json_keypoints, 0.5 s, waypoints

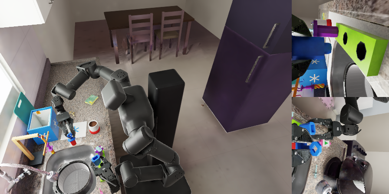R 375 -3 269, -28 87 -42, 95 30 0, 14. L 258 101 110, 38 -84 -40, 91 41 0, 48. Camera 96 690 1164, -19 -70 -69, -96 26 0
{"right": {"points": [408.0, -106.8, 319.0, 358.8, -8.0, 268.9, 391.2, 2.3, 269.0]}, "left": {"points": [212.9, 201.5, 157.6, 289.3, 115.0, 110.3, 227.2, 87.0, 110.1]}}

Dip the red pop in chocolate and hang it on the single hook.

{"right": {"points": [408.0, -106.8, 318.9, 365.4, -5.9, 268.7, 384.5, 0.2, 268.7]}, "left": {"points": [193.5, 211.0, 157.4, 250.2, 117.2, 107.2, 229.5, 107.5, 107.3]}}
